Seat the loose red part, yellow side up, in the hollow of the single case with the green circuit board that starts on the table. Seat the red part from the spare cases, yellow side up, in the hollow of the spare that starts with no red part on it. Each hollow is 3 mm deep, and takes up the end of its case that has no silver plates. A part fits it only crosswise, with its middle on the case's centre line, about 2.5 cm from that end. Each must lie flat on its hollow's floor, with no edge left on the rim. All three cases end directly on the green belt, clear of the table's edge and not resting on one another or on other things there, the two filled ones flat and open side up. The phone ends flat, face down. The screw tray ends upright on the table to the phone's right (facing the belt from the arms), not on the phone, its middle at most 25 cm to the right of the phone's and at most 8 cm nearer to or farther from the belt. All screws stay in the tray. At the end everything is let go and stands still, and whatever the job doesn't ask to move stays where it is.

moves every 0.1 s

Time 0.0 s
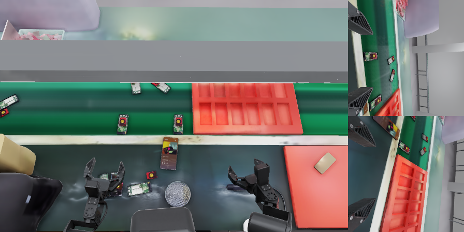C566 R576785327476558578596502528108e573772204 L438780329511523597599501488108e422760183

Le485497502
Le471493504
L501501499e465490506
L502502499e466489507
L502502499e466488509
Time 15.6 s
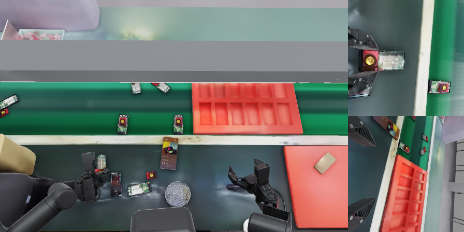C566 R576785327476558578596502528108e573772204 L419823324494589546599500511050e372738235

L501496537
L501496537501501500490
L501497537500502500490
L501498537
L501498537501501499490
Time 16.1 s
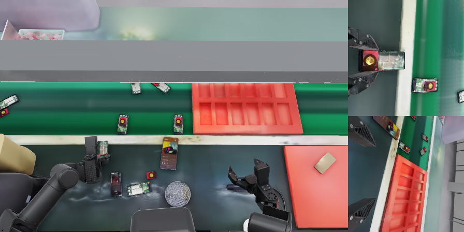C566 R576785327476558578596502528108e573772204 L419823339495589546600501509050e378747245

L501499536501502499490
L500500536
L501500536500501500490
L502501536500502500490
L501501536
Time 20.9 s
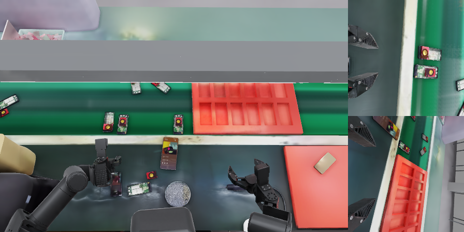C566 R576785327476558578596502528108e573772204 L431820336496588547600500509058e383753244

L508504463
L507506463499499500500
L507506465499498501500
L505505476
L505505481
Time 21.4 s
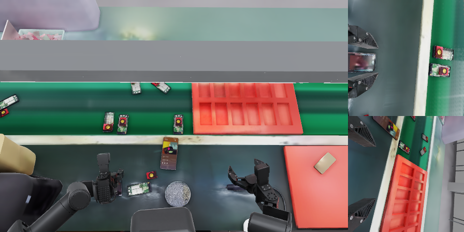C566 R576785327476558578596502528108e573772204 L435822321494588546599500511058e380751234

L502505482
L503505482
L503505485500499500500
L502504489
L501505490
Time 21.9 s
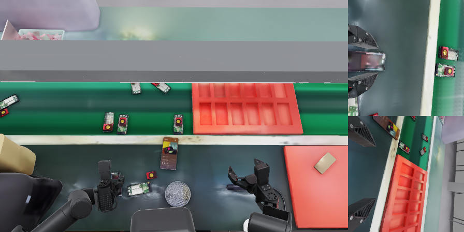C566 R576785327476558578596502528108e573772204 L436823315494588547599500513058e379750230

L501505492
L501506492
L502507492
L502506492
L501504495
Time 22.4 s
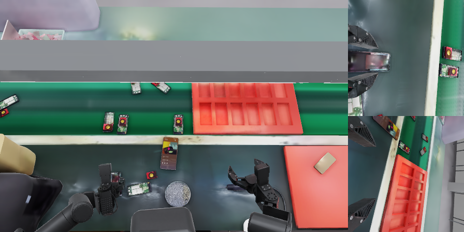C566 R576785327476558578596502528108e573772204 L436826312493588547599501513058e379750228

L501502497
L500501498
L500501498
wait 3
L501504499500502500506
L502506498500503500506
L501507497499502500505
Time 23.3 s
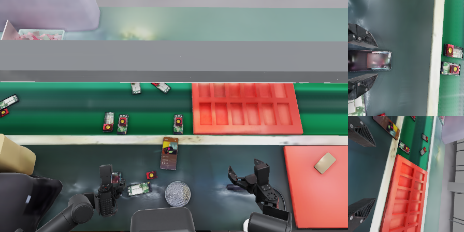C566 R576785327476558578596502528108e573772204 L437827311495588547599500510062e379750228

L500507498
L500508499
L501508499500501500500
L501505499
L500502500
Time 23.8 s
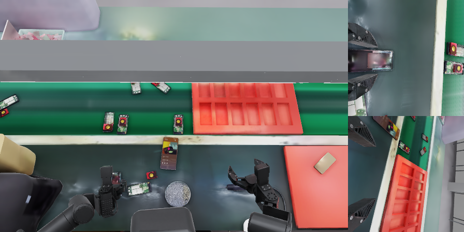C566 R576785327476558578596502528108e573772204 L437830311496588547600500509063e379750227

hold
hold
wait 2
L500500500500500500476
L500500500500500500476
L500500500500500500481
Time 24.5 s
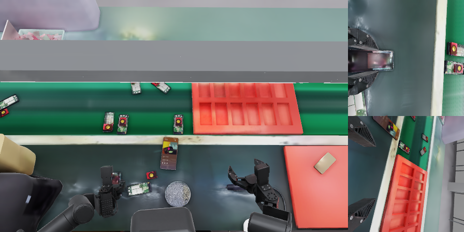C566 R576785327476558578596502528108e573772204 L437830311496588547600500509051e380751228

L500500500500500500489
L500500500500500500489
L500500500500500500489
L501494504
L503488509
L506485521
L508486530501501500490
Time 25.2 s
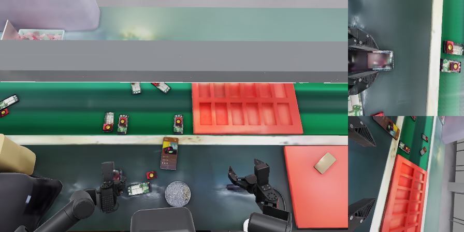C566 R576785327476558578596502528108e573772204 L438827313496589546600500509051e380752230

L509489535
L509490536
L509492535501501500490
L509494535
L509495535
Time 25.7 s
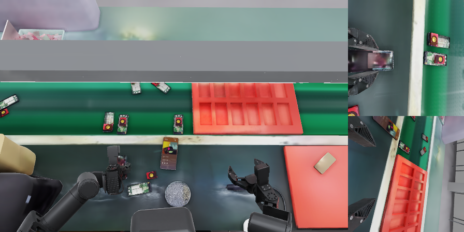C566 R576785327476558578596502528108e573772204 L444823331497589546600500507051e388759244

L510496535501501500490
L509496535
L509497535
L510498535500501500490
L510498534
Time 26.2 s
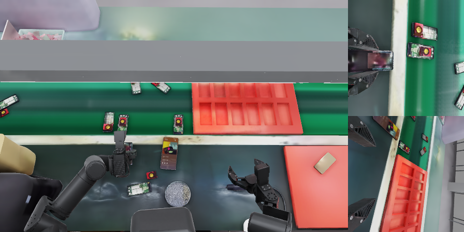C566 R576785327476558578596502528108e573772204 L449823347497589546600500505051e397762258

L509498535
L509499535501501500490
L509500534
L509500534500501500490
L510501534
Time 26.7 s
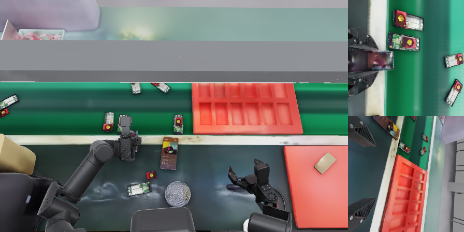C566 R576785327476558578596502528108e573772204 L454824364499589546600500503051e406760272

L508501534501501501490
L508503533
L509503533
L509504533500501500490
L508505530
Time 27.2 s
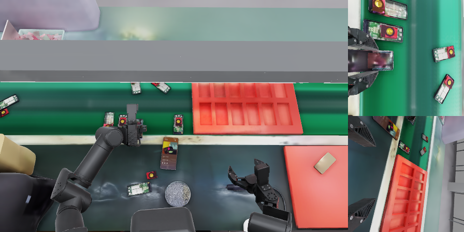C566 R576785327476558578596502528108e573772204 L459826378500588547600500502051e416756283

L503503520
L503504516
L503506516
L504505514
L502503512
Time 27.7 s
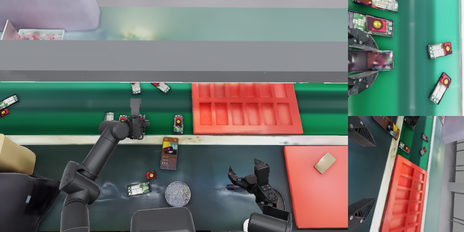C566 R576785327476558578596502528108e573772204 L462829387499589546600500501051e424751290

L501503509
L501504507
L501505505500501500490e503493506
L500505505e502493506
L497505506
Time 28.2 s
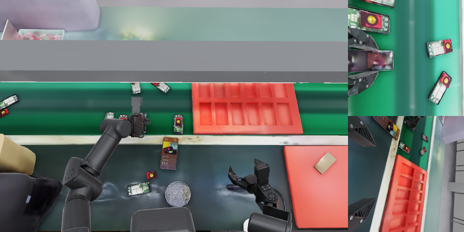C566 R576785327476558578596502528108e573772204 L462832390500589546600500500051e427748293

L499505505
L501502502
hold
hold
hold
hold
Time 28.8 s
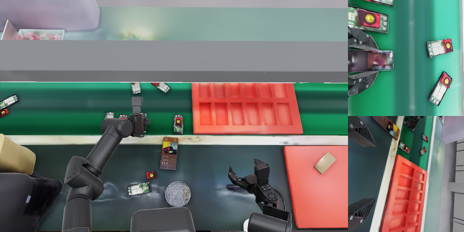C566 R576785327476558578596502528108e573772204 L463832391500589546600500500051e428747294

L499500501500500500514
L499500500500500500508
L499500500500500500506
hold
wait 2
L501493497500504500500
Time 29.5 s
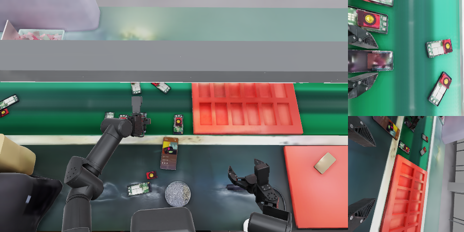C566 R576785327476558578596502528108e573772204 L462832391500589546600500499058e427747294

L502485493500507500500
L504484488500513500500
L506487484500518500500
L504490482501520501500
L504490483501520501500
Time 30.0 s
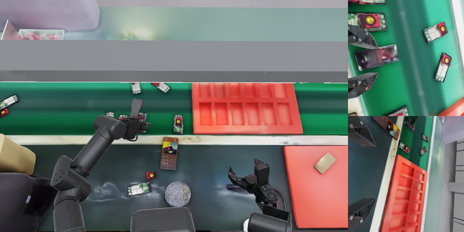C566 R576785327476558578596502528108e573772204 L465826384513588545596500473058e416745291

L504492482500520501500
L504493483500520501500
L504494483501520501500
L504495482501520501500
L504496482500520501500
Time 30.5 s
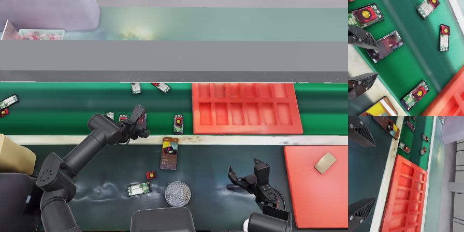C566 R576785327476558578596502528108e573772204 L467823374528588537580500440058e406740290

L504495483500520500500
L504495483501520500500
L503497482501520501500
L504498481500520501500
L504497482500520501500
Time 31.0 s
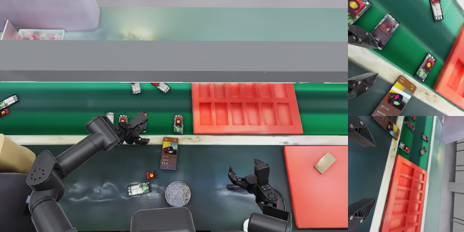C566 R576785327476558578596502528108e573772204 L469822365540588525554499416058e400734289

L504497483501520501500
L504498482501520500500
L504499481500520500500
L503500482500519501500
L504499483500519501500
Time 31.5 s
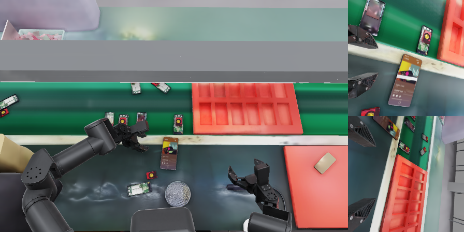C566 R576785327476558578596502528108e573772204 L472821356546588510521500402058e397730289

L504499482500520500500
L503499482500520500500
L502500482500519500500
L503500483501519500500
L503501483501519501500
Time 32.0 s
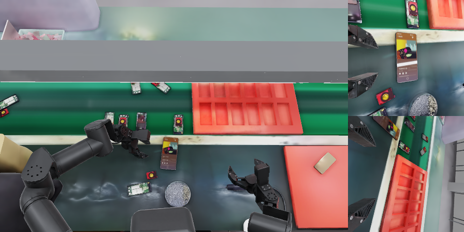C566 R576785327476558578596502528108e573772204 L473821346546588493485500401058e396728289

L503501483500520501500
L505500483500520500500
L504501483500519500500e506504503
L504501482500519500500
L506502482500519500500
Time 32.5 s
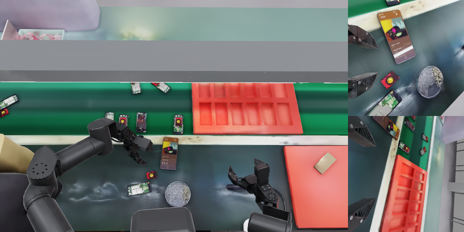C566 R576785327476558578596502528108e573772204 L475821337541588478451500413058e399728291

L505502482500520500500
L504502482500520500500
L504502484500519500500
L504502483500519500500
L504502483500520500500
